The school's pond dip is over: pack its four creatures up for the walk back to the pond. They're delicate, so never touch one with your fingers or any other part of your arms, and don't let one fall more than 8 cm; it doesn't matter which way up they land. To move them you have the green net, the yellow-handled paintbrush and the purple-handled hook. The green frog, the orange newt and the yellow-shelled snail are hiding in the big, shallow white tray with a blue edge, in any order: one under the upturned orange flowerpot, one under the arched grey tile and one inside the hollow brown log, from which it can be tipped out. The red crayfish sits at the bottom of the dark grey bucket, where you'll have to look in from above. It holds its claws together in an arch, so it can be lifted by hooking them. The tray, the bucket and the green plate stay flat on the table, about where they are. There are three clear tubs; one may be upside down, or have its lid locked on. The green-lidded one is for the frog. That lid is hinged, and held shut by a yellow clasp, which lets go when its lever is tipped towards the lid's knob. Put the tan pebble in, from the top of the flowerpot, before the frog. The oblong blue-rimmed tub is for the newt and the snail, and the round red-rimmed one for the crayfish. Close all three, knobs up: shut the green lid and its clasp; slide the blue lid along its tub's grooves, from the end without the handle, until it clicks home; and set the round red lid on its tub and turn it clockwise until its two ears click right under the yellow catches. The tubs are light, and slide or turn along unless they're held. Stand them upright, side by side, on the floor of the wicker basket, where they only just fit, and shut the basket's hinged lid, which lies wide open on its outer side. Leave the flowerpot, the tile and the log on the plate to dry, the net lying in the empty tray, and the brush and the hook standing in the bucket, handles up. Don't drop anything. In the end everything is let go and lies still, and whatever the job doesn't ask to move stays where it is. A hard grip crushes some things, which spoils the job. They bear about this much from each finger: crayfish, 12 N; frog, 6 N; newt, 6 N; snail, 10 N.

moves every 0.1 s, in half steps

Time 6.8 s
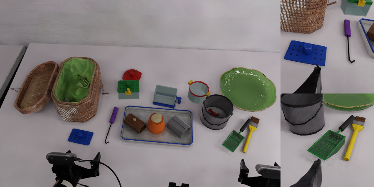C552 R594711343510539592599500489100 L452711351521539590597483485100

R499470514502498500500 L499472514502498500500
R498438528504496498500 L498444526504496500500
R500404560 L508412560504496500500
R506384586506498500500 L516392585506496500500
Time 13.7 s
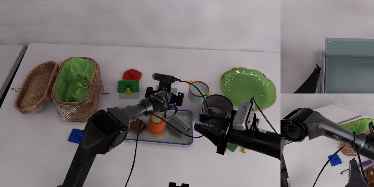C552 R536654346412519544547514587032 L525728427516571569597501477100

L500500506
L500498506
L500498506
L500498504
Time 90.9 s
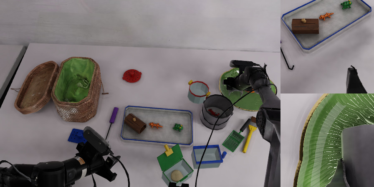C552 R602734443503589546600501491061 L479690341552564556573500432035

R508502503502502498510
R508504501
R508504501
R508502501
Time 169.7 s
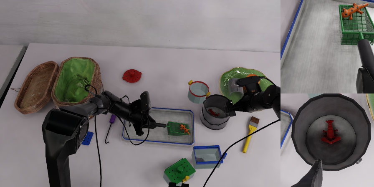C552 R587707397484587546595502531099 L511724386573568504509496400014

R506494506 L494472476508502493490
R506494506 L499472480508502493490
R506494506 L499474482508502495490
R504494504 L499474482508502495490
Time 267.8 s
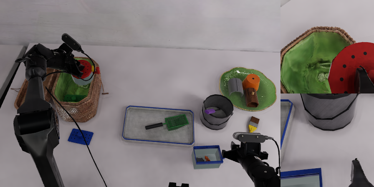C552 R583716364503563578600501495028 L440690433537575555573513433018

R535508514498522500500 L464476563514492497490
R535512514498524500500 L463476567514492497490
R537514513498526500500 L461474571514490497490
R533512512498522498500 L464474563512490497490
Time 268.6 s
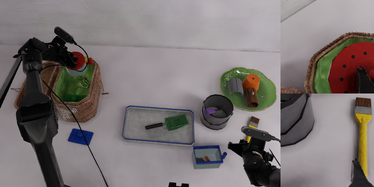C552 R595722368526564572594500466028 L432692446535573559577514437018

R508514505500514500500 L499468508510498501490
R506514506500512498500 L501468508510498499490
R508518505498514500500 L499470508508498499490
R508518505498514500500 L499472508508498499490
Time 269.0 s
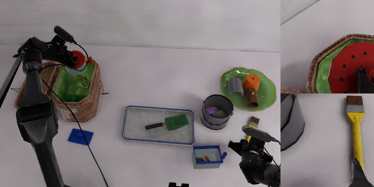C552 R597724368532565569591500458028 L432691446535572560577515437018

R508516503498514500500 L500478506506498500490
R508516503498514498500 L500488502
R506514502500510498500 L500496502
R502510500500506500500
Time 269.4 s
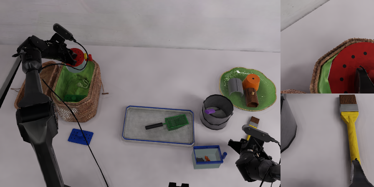C552 R598726369537564567588500452028 L432689447535571562577516438018

R500506500
R498504500
R496506498
R496506498
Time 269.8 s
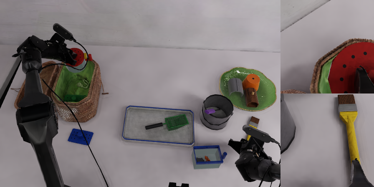C552 R598726369537564567587500451028 L432688447535570562577516438018

R498504498
hold
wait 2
R504530502498500498500 L500528498490502501490
R507556508 L500556496482502499490
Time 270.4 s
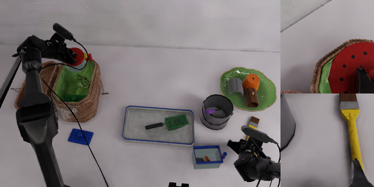C552 R598729370537565566588498452028 L432689447535571562577516439018

R511566519498498500500 L500580496476502500490
R518560529 L502600494470502498490
R516536525 L502604496472502500490
R511518517 L506600498474504500490
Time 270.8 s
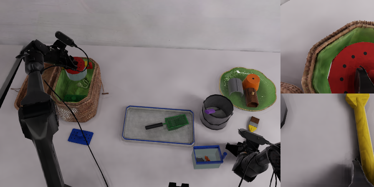C552 R600738372536566566589497454028 L431702448535577553578507438018

R507502512 L508590501480504499490
R505498508 L508582503484504501490
R504496506504504500490 L508568505488504501490
R504496506502504500490 L507558512492504503490
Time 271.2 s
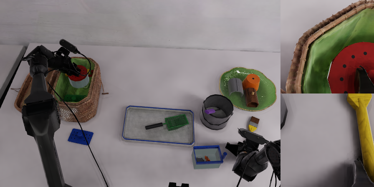C552 R600739373536566566589497454021 L432713449536581547578502437018

R504496506502502500476 L505542516494502502490
R504498502502502502481 L505530516
R504500498500502502488 L505524514
R502500500500502500489 L507522514
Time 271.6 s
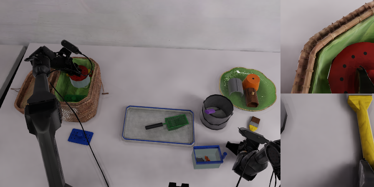C552 R600738374537565566588498453012 L431717452535581548578503438018

R500500500500500500489 L506520506494504500490
R500500500 L508518497494506500490
L508516493494504500490
L506514494496504502490
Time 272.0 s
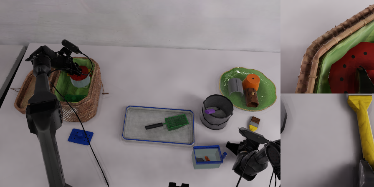C552 R600738374537565566588498453012 L431717453535581547578502438018

L506514494496504502490
L506514494496504500490
L506514494496504500514
L506512494496502500507
L506508496496502500505
L500508496
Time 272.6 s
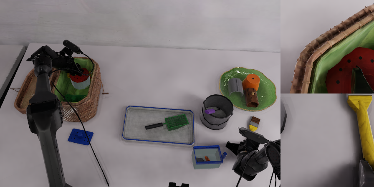C552 R600738374537565566588498453012 L433718453536581546577502437025

L498508496
L498508496
L498506496
L489480489502500500500
L483456483504500500500
L487456485
L485446485512498501500
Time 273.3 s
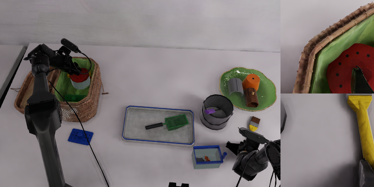C552 R600738374537565566588498453012 L431714451536581546577503436025

L487446487516498501500
L487448489518498501500
L486454497518498501500
L488460499518496501500
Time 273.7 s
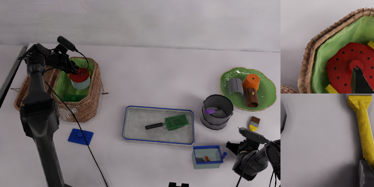C552 R600738374537565566588498453012 L430707448535578551576508436025

L488468499516496501500
L490470499516496499500
L490470499516496499500
L490470499514496499500
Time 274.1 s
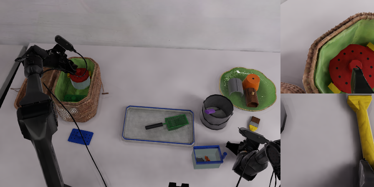C552 R600738374537565566588498453012 L429704447535575556577512437025

L488470499514498501500
L490474499514498501500
L490480501510496501500
L492486503508496499500
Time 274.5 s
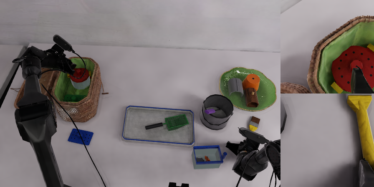C552 R600738374537565566588498453012 L428702447535573559576516437025

L494488504506496498500
L494490504
L494488504
L496490502
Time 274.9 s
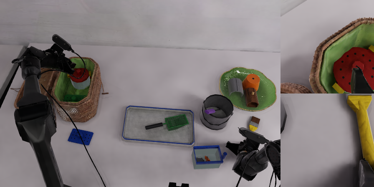C552 R600738374537565566588498453012 L428701447535571561577516438025

L498494502
hold
hold
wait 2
R504480496 L506502470494494500500
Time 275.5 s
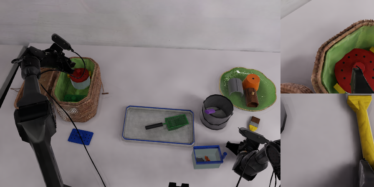C552 R600738374536565566588498453012 L428701447534571562577516439025

R505460492 L512504441488488501500
R507444489 L517506421486484501500
R509458489 L510504441490488503500
R504458494505504508490 L514504439490488503500
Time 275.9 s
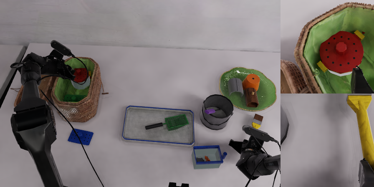C552 R601731372536565567588499453012 L429700436530575560582513444025

R498452498509504515490 L515506433488486501500
R494442502513504519490 L518506419486484501500
R496456502511502515490 L514504441488488501500
R492462503513504517490 L514504439488488501506
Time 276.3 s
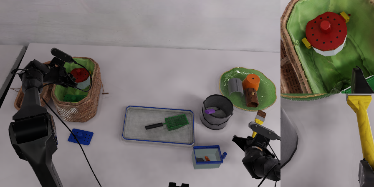C552 R601724372532564570587509452012 L431700424525578557586509450026

R488462505515504521490 L513506431488486501506
R486458507520504525490 L516508417486484501500
R488468507515504519490 L512506439488488503500
R488468507515504521490 L512508439488488503500
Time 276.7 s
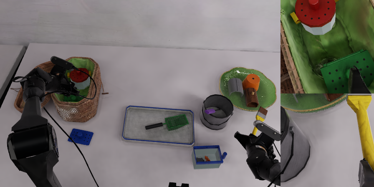C552 R599719373527562574584522451012 L433701413520582554590506457030

R484462507515502521490 L513512431488486501500
R483456509520502527490 L516514417486484501500
R485464509515500521490 L512512439488488501500
R485464509515502521490 L510520441488488503500
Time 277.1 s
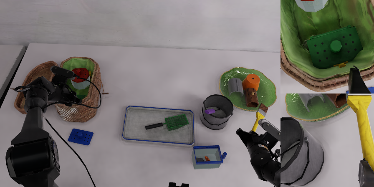C552 R598714373521559578580536452012 L435702401516585550593504464030

R483460509516500523490 L510530435488488503500
R481452509518500527490 L513538423486486501500
R485462509515500521490 L508528445490490501500
R483460509515498519490 L507540455492492503505
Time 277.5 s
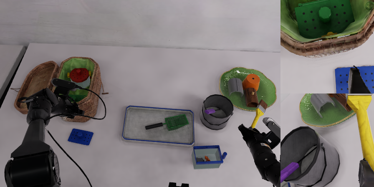C552 R596709374515555582574549454012 L437707391513588546595501470031

R483454509515498521490 L505556460492492503505
R479446509518500527490 L507572453492490503500
R482458507513500521490 L506554468494494502500
R482456507511498521490 L504556474494496502500
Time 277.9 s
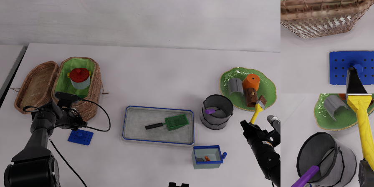C552 R593703375509550586567560457012 L438716384511590543597500475035

R482450507512498523490 L504564478496496502500
R479442509514498527490 L504578472494494502500
R480452507512498523490 L504564478494496500500
R474446508508498532490 L505540490
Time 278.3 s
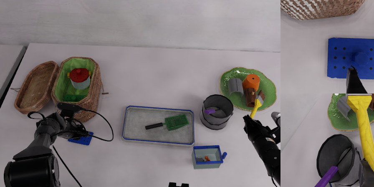C552 R591696376503547588560570461012 L438726380509591541598500479035

R467434510507496540490 L504518498
R461434513503492544490 L504510502
R466448508496498534490 L504508500
R464456506488498531490 L504508498
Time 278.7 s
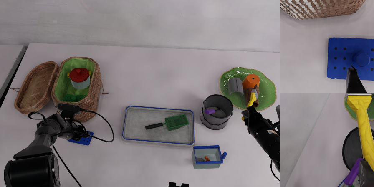C552 R586688378491545589544582462012 L438726380509591541598500479035

R460460507478500532490 L504508498
R455462509472500534490 L502508500
R453472509466502530490 L502504500
R453484509460504529490
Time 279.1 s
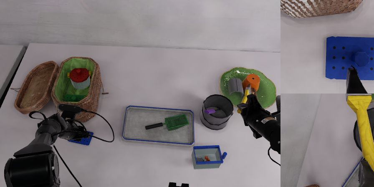C552 R580681380483555582528582450012 L439727380509591540598500478035

R457492509458504525490
R459498509458502525490
R456504507458502525490
R454504505458500527490
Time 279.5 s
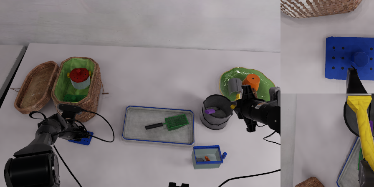C552 R575681382478571567517571431012 L439727380509591540598500478035

R454508505458502529490
R454514507458502529490
R467540510469502522490
R481564513481500515490
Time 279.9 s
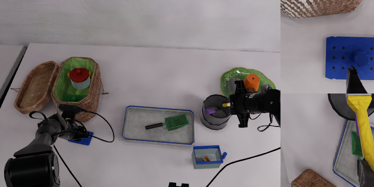C552 R569685384469579552508557418012 L439727380509591540597500478035

R491550511491500509490
R499558514500500504490
R503564518506500500490
R503552516506500500490
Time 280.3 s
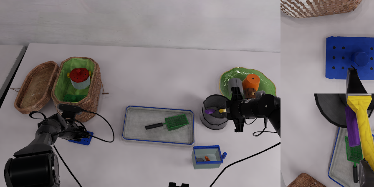C552 R569696385468580551507555417012 L439727380509591540597500478035

R503544516506500500490
R503536514506500500490
R505540516506500498490
R507544516506500498490
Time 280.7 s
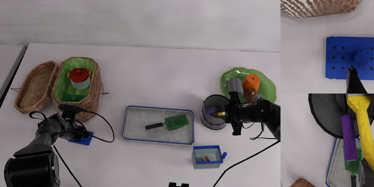C552 R570703387469579553508557418012 L439727380509591540597500478035

R507544516506500498490
R507544516508500497490
R503528512
R503514508
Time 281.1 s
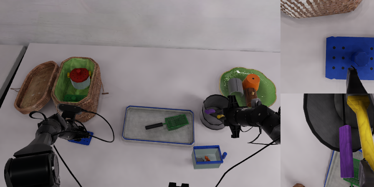C552 R571708389470578555510560420012 L439727380509591540597500478035

R500506502500502502534
R498504502500502502534
R498504502500502502526
R498504500500502502506
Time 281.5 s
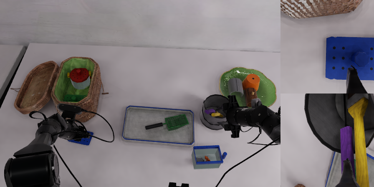C552 R571708389470578556509560421044 L439727380509591540597500478035

R498504500
hold
hold
R505476486
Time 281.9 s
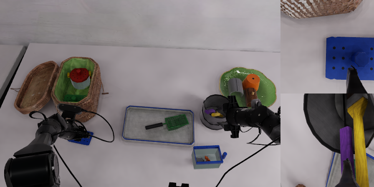C552 R571709389470577556508560421044 L439727380509591540597500478035

R514450471
R516442467
R519452457490496505500
R520470446481496509500
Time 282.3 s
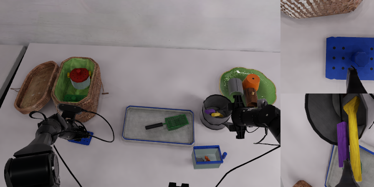C552 R574703384469579553507557418044 L439727380509591540597500478035

R518502439469494514494
R512524439463494517494
R508536443461494519494
R506544445459494521500
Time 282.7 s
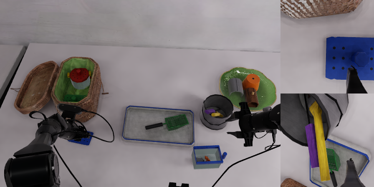C552 R577707375461585537504541409037 L439727380509591540597500478035

R506548443459494521494
R504548444459494521500
R501532456471496514500
R499530460473496514500
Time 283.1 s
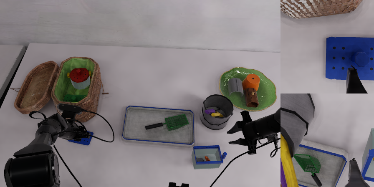C552 R579715368453586520503524403033 L439727380509591540597500478035

R501528462473496514500
R501530460471496514500
R500518468479496511500
R498514472483496509493
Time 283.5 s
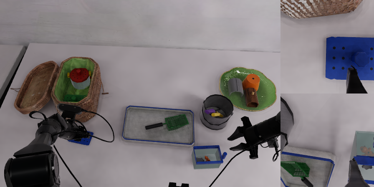C552 R579719365448585510503513401031 L439727380509591540597500478035

R500512474485496509493
R500514474484498507500
R500512474484498507500
R500512474484498507500
